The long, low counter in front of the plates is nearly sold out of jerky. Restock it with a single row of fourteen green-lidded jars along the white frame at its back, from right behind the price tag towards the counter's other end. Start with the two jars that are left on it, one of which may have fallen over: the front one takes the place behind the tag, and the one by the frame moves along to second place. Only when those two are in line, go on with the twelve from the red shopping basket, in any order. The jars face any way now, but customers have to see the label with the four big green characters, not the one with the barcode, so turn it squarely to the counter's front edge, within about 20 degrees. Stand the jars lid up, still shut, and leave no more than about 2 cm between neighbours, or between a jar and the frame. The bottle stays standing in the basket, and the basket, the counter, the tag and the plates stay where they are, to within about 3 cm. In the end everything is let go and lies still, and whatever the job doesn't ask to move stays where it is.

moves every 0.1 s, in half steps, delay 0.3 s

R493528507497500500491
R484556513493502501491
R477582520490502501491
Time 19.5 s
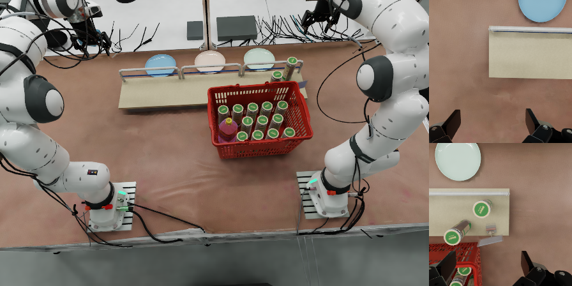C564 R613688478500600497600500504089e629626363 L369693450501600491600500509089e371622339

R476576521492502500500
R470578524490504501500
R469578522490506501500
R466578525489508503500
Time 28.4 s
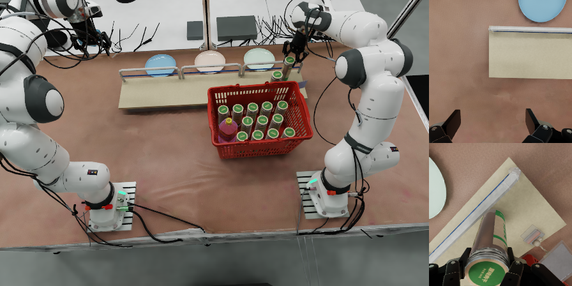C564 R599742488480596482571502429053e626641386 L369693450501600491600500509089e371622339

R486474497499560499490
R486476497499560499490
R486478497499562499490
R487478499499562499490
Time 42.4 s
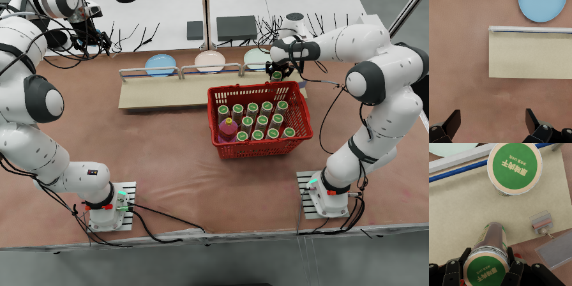C564 R579745463500600499597500475054e621627363 L369693450501600491600500509089e371622339

R600388527504554499490
R606400533504556499490
R603420541504554499490
R596434549503550500490
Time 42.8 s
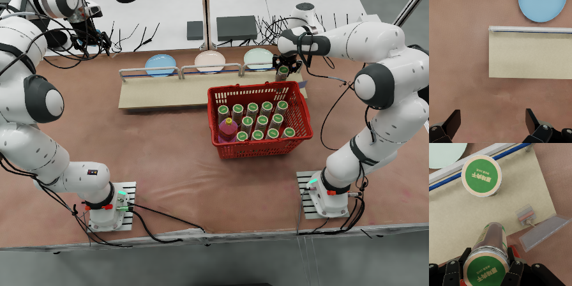C564 R587733462499600499592500461054e624624358 L369693450501600491600500509089e371622339

R576448548503542500490
R573462560501542499490
R572470570503544497490
R558478567503536497490
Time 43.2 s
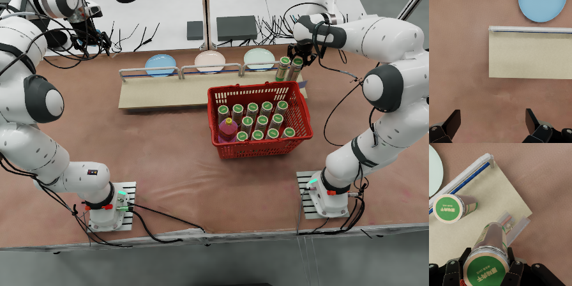C564 R602723465498600499580501440054e628622354 L369693450501600491600500509089e371622339

R548500579501536499490
R539518588500536497490
R526542592500542497490
R515560598500544494490
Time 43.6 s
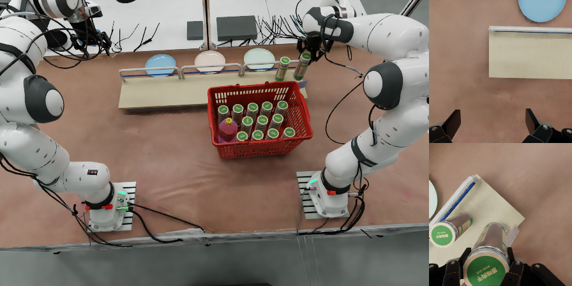C564 R611720470498600500569502427054e630623356 L369693450501600491600500509089e371622339

R508558591501540496490
R498562581503538494490
R494556571504536496490
R493548564504534496490
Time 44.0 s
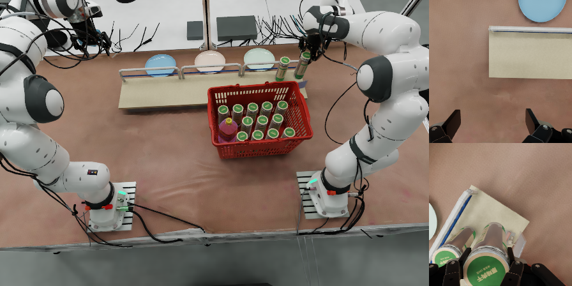C564 R614726477497600499555500417054e628626363 L369693450501600491600500509089e371622339

R491536557504528496490
R491528551504522496490
R493520549506518494490
R496516547507514496490
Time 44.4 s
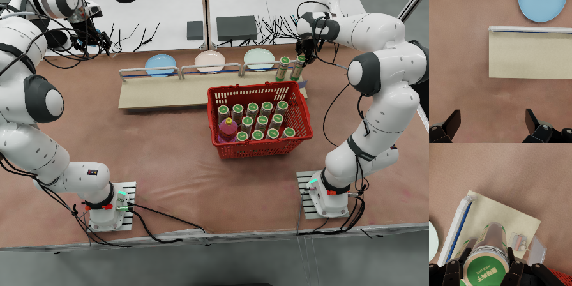C564 R612737483497600498542499409054e626630371 L369693450501600491600500509089e371622339

R497512545507512496490
R498508544504510496490
R498506541504510496490
R497508542506508494490
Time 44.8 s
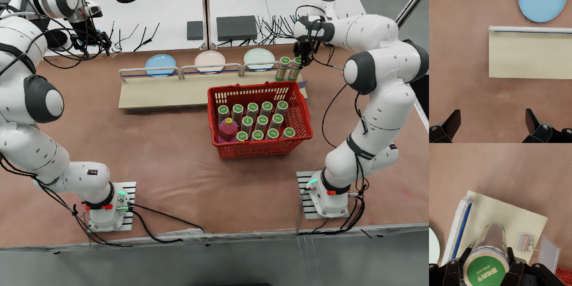C564 R611741484497600498536499407054e625632374 L369693450501600491600500509089e371622339

R498506541506508494490
R498506541506506494490
R500502540506506494490
R503498540506506494490
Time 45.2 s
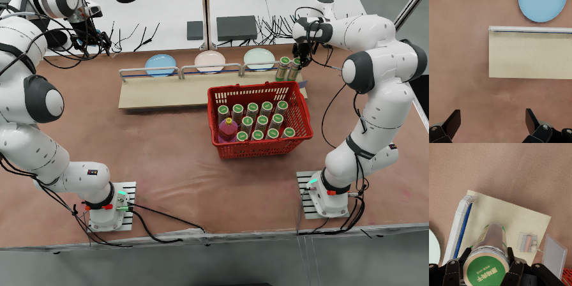C564 R610744485497600498535499406054e625633376 L369693450501600491600500509089e371622339

R504496538506506494490
R503494537506506494490
R504494535506506494490
R504494535506506494490
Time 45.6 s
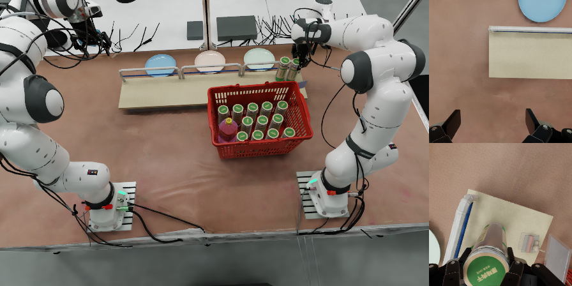C564 R609745486497600498534499406054e624633377 L369693450501600491600500509089e371622339

R506496531504506496490
R507498524504504496490
R508500514
R507500504
R507498499
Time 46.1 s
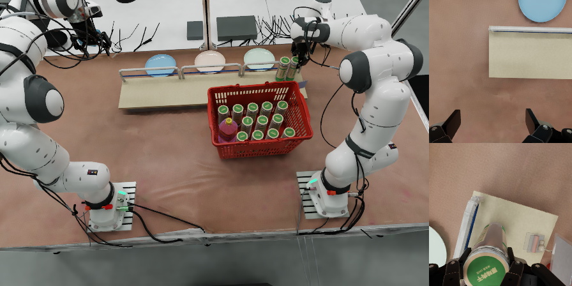C564 R609744489498600500532501405054e624634378 L369693450501600491600500509089e371622339

R504498496
R504496496
R504498496
R503498494
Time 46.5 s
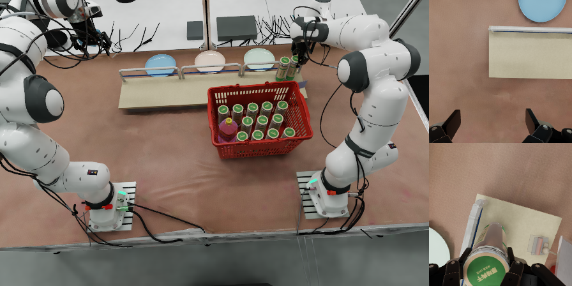C564 R609745491498600501531501405054e623635379 L369693450501600491600500509089e371622339

R503498494
R501498496
R500498494
R500498494
R500498494
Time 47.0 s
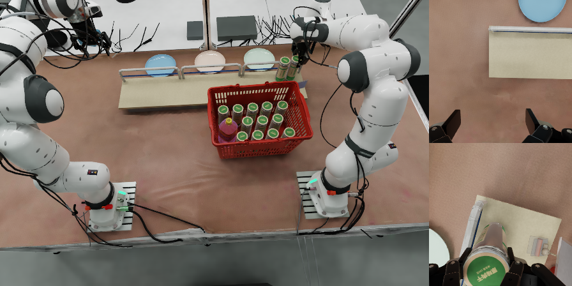C564 R610745491499600501531501405054e623635379 L369693450501600491600500509089e371622339

R500498494500500500517
R500498494500500500517
R500498494500500500517
R499498496499500501514
R500500494
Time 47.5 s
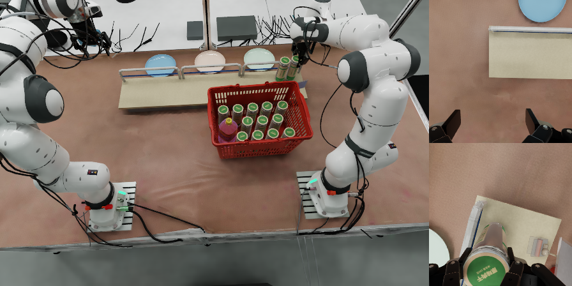C564 R610745491499600501531501405054e623635379 L369693450501600491600500509089e371622339

R500504494
R499504496
R499504496
hold
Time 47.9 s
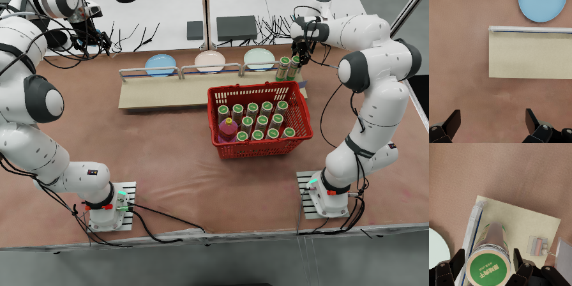C564 R610744491499600501531501405070e623635378 L369693450501600491600500509089e371622339

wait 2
R499474501500496500500
R499450501500494500500
R494424491500484500500
R493404482501474501500
R487404462503458500500
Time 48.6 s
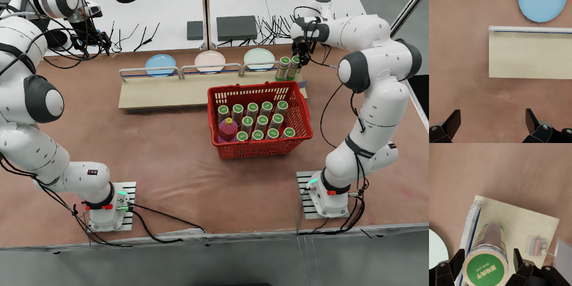C564 R610744490499600500531501405070e624634377 L369693450501600491600500509089e371622339

R485412445503448500500
R482430428503444500500
R481446415503442500500
R486468432501456499500
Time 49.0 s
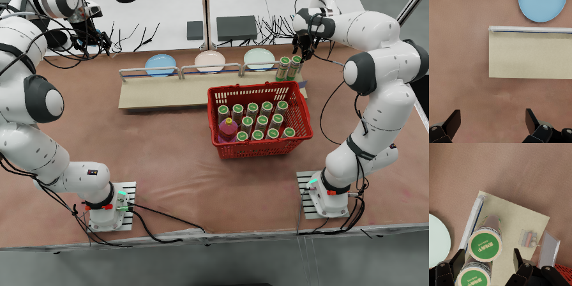C564 R608731487498600501542501409070e625630372 L369693450501600491600500509089e371622339

R488474428501456499500
R485474425501452499500
R489482441503462500500
R485478433504458499500
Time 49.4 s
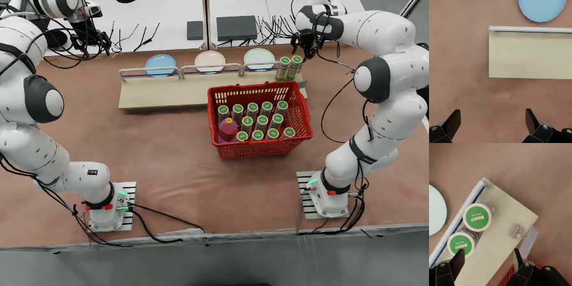C564 R605722477497600501562503422070e627625362 L369693450501600491600500509089e371622339

R485476425504454499500
R488480439504460499500
R486480432506458500500
R483478426506452500500
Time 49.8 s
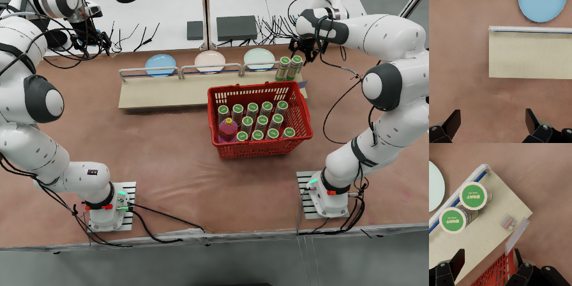C564 R602719467497600501576503435070e629622353 L369693450501600491600500509089e371622339

R488484439506460500500
R485482433506456500500
R483482426506452500500
R486486443506460500500
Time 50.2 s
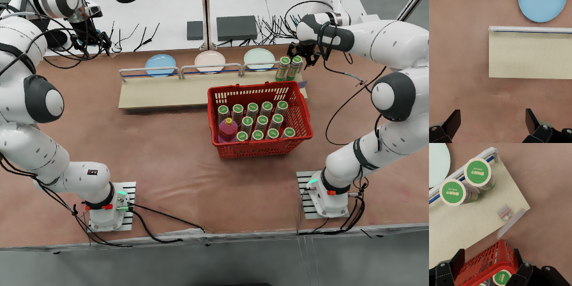C564 R599717458497600501586503448070e630620345 L369693450501600491600500509089e371622339

R483484435506458500500
R482482428506454500500
R488486442506460500500
R486484432506458500500
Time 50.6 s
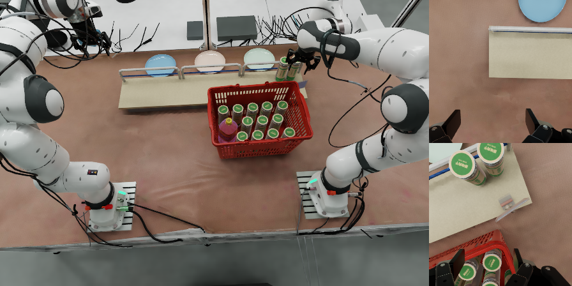C564 R596715447496600501595504468070e633619335 L369693450501600491600500509089e371622339

R485482425506452500500
R489486441504460499500
R485484433506458500500
R482484428507454499500
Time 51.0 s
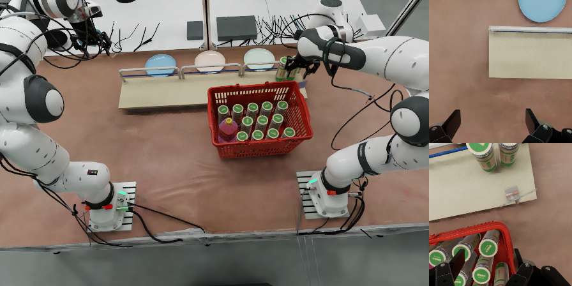C564 R593713437496600502599505486070e636619327 L369693450501600491600500509089e371622339

R486486443506462500500
R485486433506458500500
R483484426506452500500
R489486443506462500500
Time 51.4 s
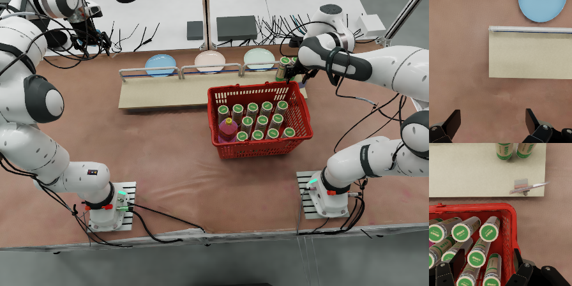C564 R590712427495600502600504506070e640620319 L369693450501600491600500509089e371622339

R485486436506458500500
R482484428506454500500
R485486442506460500500
R482486433507456501500
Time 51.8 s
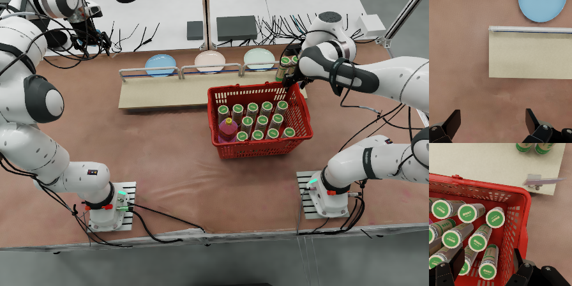C564 R587711417495600502597504524070e644622312 L369693450501600491600500509089e371622339

R479486428507452501500
R485488439506460500500
R481486432506456503500
R479486425506452503500
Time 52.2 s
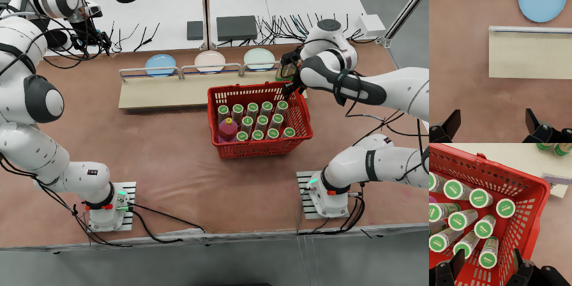C564 R584711407495600503591503542070e649625305 L369693450501600491600500509089e371622339

R483488441506460503500
R480488438506466503500
R479490439504470504500
R479490439503472503500
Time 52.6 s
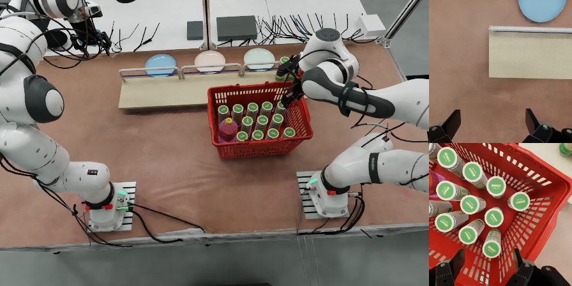C564 R582711398496600503582502557070e654627301 L369693450501600491600500509089e371622339

R479490445501474504500
R479490450500478506500
R480488457499480507500
R482488465499484507500
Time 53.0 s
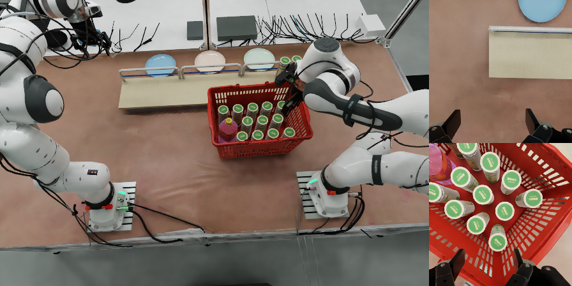C564 R580711389497600505573499568070e660631297 L369693450501600491600500509089e371622339

R482490467499486507500
R480490469497490508500
R480492469497490508500
R480492469497492508500
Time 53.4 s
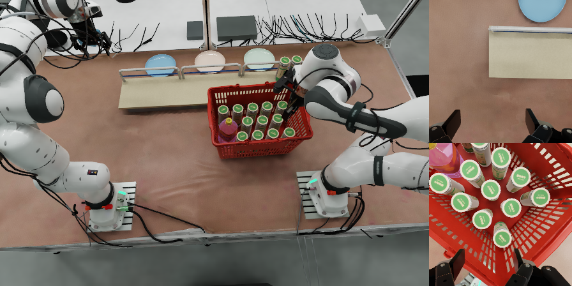C564 R579711384498600506568497573070e664633295 L369693450501600491600500509089e371622339

R480490472497492508500
R482488476497494508500
R483488480497494508500
R485488484497496508500
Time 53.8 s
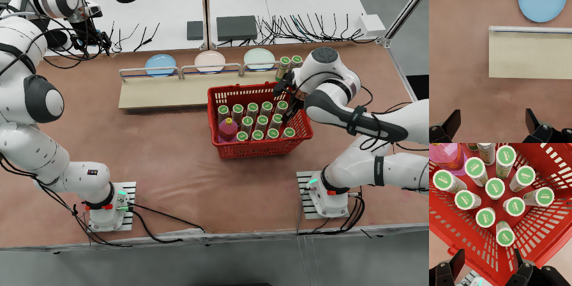C564 R578711381498600506567497574070e665634295 L369693450501600491600500509089e371622339

R485488484497496508500
R483488486497496508500
R483486486497496508500
R487488490499496507500
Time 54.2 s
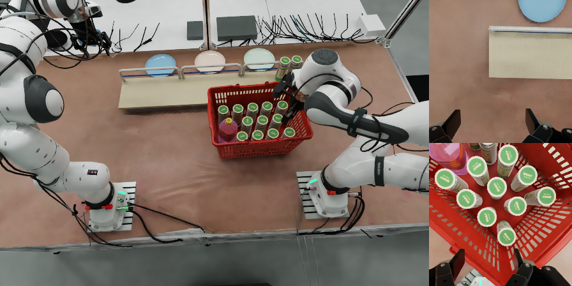C564 R578712380498600506566497575070e665635294 L369693450501600491600500509089e371622339

R492490494499496504500
R496494499
hold
hold
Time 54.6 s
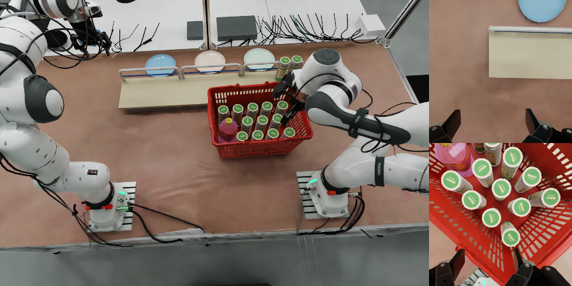C564 R577711379495600505566499575070e666635294 L369693450501600491600500509089e371622339

hold
hold
R501520521497516500508
R501540541497532500508
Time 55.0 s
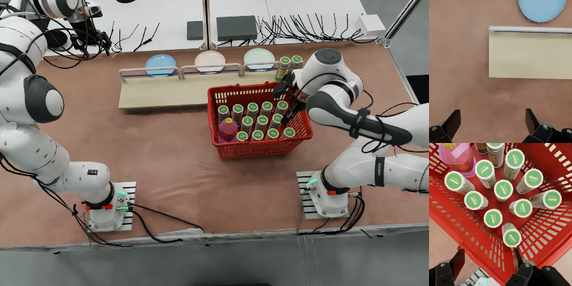C564 R576710378494600505565500576070e666636293 L369693450501600491600500509089e371622339

R501552552494548500508
R500560557494558500500
R498562555493562499500
R496560552494564497500
R496558549496564496500
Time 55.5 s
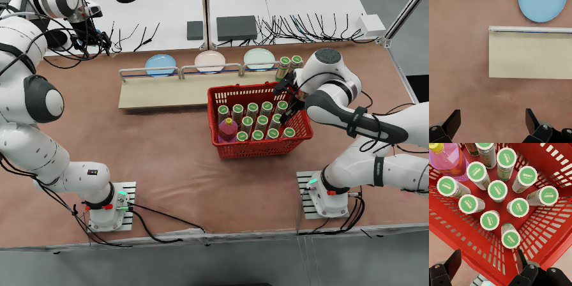C564 R577712381493600505572501570078e664635293 L369693450501600491600500509089e371622339

R496558549496562496500
R497558548496562496500
R497558548496562496500
R497558545496562496500
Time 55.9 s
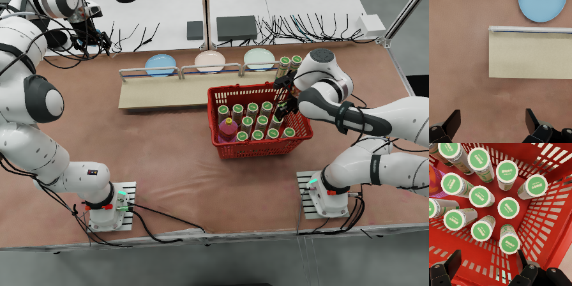C564 R577719387494600504588504546078e656631295 L369693450501600491600500509089e371622339

R497560545497562497500
R496560544497562497500
R497560542496562499500
R498562541496562499500
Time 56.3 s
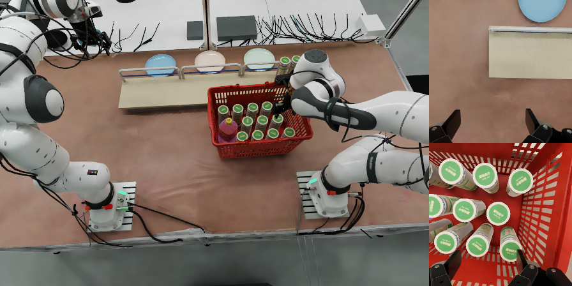C564 R577726393496600503599503516078e648627299 L369693450501600491600500509089e371622339

R498562541497562497500
R498564538496562496500
R497564534496560496500
R496552527497546497500
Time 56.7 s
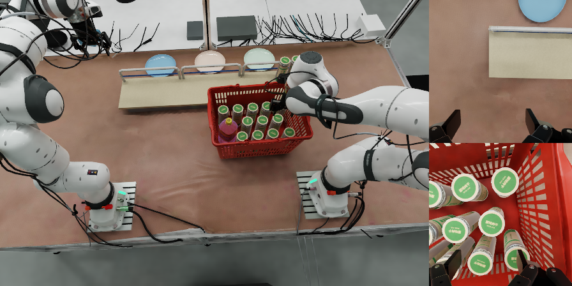C564 R577733398497600503599503487078e641624304 L369693450501600491600500509089e371622339

R494546523499536499500
R491540520499528499500
R491536517499524499500
R493534516499520499500
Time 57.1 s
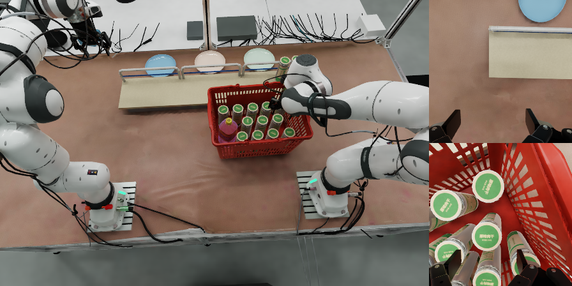C564 R578740402499600502593502464078e635622309 L369693450501600491600500509089e371622339

R494534514499518499500
R494534514499518499500
R494534514500518500500
R494530514500516500500
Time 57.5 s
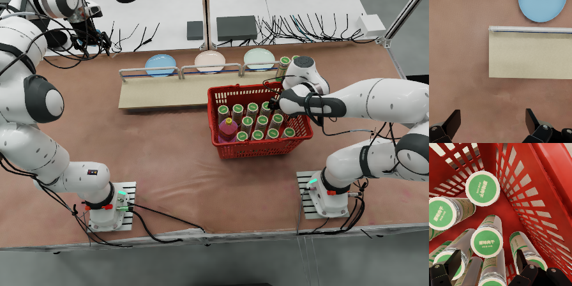C564 R577744403500600501589501454078e633621313 L369693450501600491600500509089e371622339

R494526511500512500500
R496522507499510499500
R496518507500508500500
R496516507500508500500
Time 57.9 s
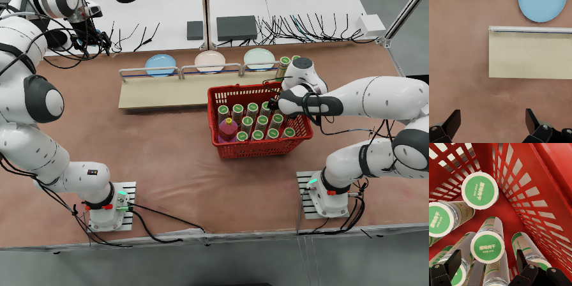C564 R577746404500600501586501450078e631620315 L369693450501600491600500509089e371622339

R496514507500508500500
R497514506
R497510503
R497506503
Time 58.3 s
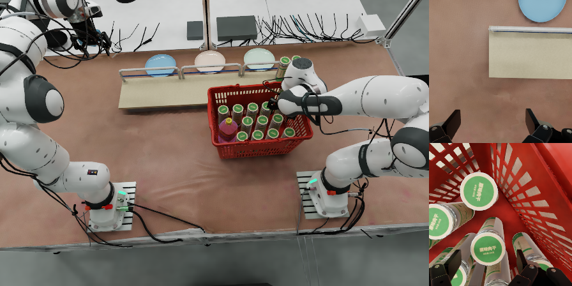C564 R577747404500600501585501448078e631620316 L369693450501600491600500509089e371622339

hold
R499496501
R499494501
R499494501
